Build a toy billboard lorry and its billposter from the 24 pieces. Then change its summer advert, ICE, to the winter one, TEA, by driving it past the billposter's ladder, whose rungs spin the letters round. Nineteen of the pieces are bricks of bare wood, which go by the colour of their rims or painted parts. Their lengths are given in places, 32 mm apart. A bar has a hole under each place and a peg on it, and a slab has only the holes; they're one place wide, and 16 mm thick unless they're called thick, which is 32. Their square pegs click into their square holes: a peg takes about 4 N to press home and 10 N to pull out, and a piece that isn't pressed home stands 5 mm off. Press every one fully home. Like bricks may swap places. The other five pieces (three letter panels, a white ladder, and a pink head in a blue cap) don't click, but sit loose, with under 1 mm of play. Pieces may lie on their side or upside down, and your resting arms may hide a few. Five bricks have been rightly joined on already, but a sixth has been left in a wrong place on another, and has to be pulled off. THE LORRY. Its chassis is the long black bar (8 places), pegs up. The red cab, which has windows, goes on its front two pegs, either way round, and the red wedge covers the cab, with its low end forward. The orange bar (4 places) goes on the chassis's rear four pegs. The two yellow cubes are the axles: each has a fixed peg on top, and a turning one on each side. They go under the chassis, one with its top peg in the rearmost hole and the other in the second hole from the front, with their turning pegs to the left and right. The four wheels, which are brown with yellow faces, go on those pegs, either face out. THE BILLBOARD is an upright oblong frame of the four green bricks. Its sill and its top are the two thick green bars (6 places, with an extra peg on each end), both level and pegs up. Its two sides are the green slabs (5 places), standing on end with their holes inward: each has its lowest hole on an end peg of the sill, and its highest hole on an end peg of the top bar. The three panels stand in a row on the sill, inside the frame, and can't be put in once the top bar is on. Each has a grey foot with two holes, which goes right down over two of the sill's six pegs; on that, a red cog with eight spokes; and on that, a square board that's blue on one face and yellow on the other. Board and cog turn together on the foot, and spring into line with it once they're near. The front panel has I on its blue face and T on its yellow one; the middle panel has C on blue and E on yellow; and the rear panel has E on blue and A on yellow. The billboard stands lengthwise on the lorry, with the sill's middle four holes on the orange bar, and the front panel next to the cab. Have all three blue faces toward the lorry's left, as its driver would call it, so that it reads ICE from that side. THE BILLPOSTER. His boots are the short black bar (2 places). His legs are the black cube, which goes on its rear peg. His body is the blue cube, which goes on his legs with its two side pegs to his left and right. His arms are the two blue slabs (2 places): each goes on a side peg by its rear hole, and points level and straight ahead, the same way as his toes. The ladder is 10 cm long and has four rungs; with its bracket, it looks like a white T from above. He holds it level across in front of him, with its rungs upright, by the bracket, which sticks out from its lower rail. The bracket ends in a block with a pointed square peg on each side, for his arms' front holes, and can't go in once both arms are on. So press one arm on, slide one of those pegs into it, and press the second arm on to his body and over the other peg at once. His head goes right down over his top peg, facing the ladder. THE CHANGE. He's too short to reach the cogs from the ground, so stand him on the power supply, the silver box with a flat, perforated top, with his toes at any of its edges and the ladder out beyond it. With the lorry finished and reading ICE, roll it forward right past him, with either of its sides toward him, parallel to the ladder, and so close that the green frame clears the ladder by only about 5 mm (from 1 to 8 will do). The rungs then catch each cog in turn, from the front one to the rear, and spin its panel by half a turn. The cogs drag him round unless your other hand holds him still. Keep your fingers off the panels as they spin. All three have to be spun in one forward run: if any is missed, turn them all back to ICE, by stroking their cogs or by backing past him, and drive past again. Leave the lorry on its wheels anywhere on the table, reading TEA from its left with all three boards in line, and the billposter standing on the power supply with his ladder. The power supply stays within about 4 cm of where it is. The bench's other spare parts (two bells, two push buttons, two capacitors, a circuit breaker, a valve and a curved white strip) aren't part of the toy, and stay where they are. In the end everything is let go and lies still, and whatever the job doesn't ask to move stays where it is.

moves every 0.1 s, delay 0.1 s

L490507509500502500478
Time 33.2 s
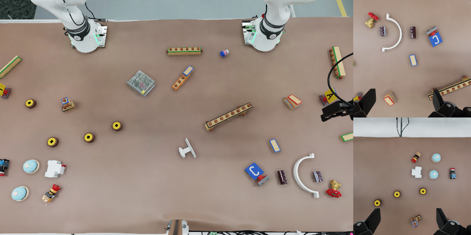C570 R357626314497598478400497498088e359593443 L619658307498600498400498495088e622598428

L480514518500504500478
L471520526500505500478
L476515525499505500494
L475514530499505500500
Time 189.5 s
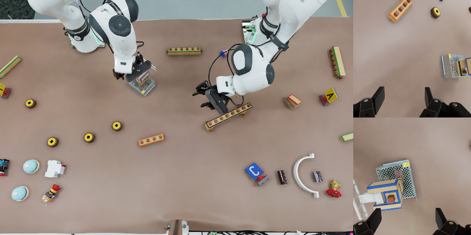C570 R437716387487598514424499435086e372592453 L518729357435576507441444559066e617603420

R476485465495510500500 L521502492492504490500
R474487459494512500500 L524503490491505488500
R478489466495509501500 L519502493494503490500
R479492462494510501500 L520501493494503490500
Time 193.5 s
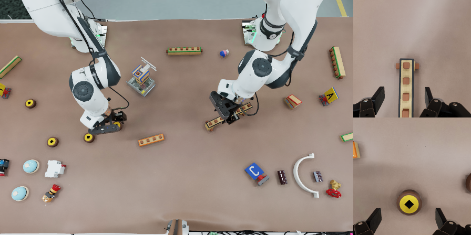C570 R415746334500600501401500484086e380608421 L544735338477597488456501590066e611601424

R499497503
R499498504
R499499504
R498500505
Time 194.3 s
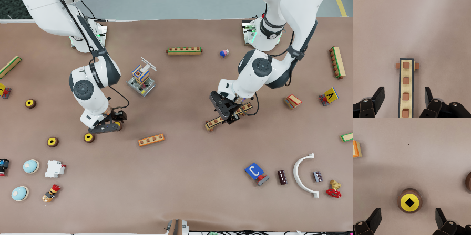C570 R416745335500600501401500484086e380607421 L544735338477597488456501590066e611601424

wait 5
R500511499 L497511498
R500520499 L495520497
R501526499 L493526496
R502524496 L493525494
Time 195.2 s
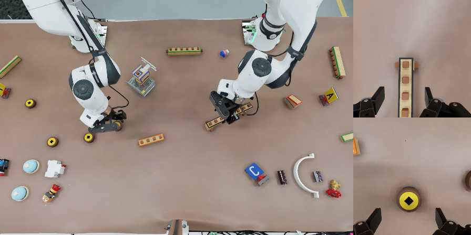C570 R415747336500600501401500483086e380607421 L545737339478597488457501590066e610602423

R503525494 L492526493
R504523493 L492524492
R504522493 L491522491
R504520493 L491520490
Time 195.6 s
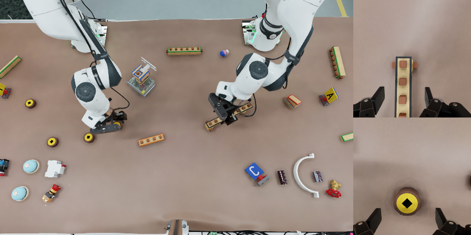C570 R414752336499600502401500483086e381609419 L544742339478597488457501590066e609604420

R505519493 L490519489
R505518493 L490518489
R505518492 L491518489
R505517492 L491518489
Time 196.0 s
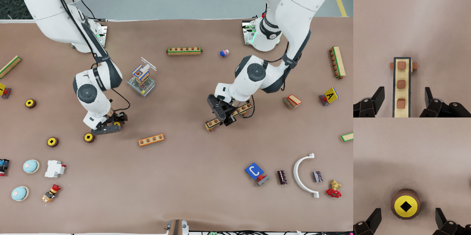C570 R414755337499600502401499483086e381611418 L543745339478597488457501590066e609605418

R506514492 L492515489
R506512492 L493513490
R506509492 L493510490
R506508492 L493509490
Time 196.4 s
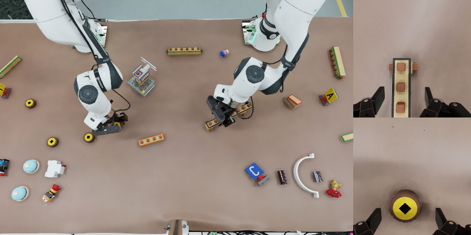C570 R414757337499600502401499483086e382611417 L543747339478597489457501590066e608606417

R506508492 L494509491
R506508492 L494509491
R506508492 L494509492
R505506494 L495507494
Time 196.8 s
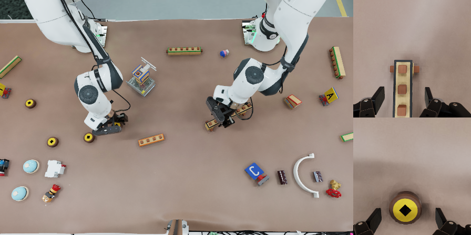C570 R415758336499600501401500483086e382612416 L542748337478597488456501590066e608607415

R504504495 L497504497
R503502498
R501499499 L501498500
R500498501 L502497501
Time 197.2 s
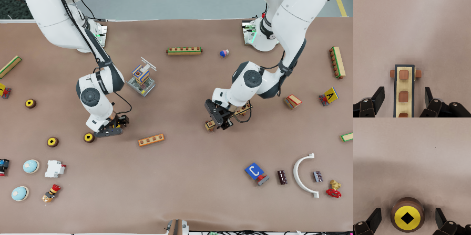C570 R416759334500600501401500483086e383614415 L541750336477597488456500590066e607609413

R499498501 L502497502
R499498502 L502497502
R499498502 L502497502
R499498502 L502497502
R499498502 L502497502
R499498502 L502497502
R499498502 L502497502
R499498502 L502498502
R499498502 L502499503
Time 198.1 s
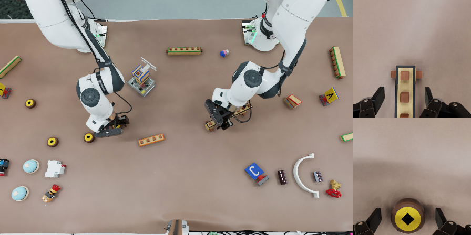C570 R416759334500600500401500483086e383614415 L541749336477597488456501590066e607609413

R500498502 L502500504
R500498502 L502500503
R500498502500499500460 L502500502501500500460
R499499503500499500460 L501500501501500500460
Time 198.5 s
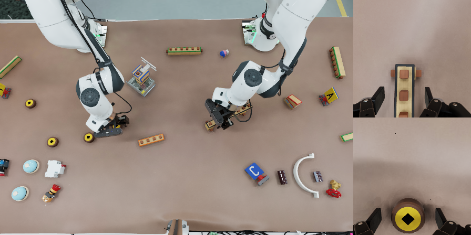C570 R416759334500600500401500483086e383614415 L541749337477597488456501590065e607609414

R499499503500499500460 L500500500501500500460
R498500503500500500460 L500500500501500500460
R498500502500500500460 L500500500501500500466
R499500501500500500460 L500500500501500500470
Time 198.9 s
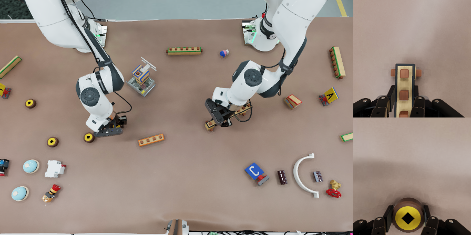C570 R416759335500600501401500483052e383613415 L541749337477597488456501590031e607609414

R499500500499499500460 L500500500501500500470
R500500499499499500460 L500500500501500500470
hold
hold
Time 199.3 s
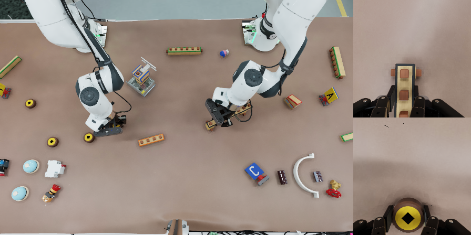C570 R415759335500600501401500483052e382613415 L542749337478597489456500590031e607608414

L498500499
L498500499
L498500499
R500489500 L497491499
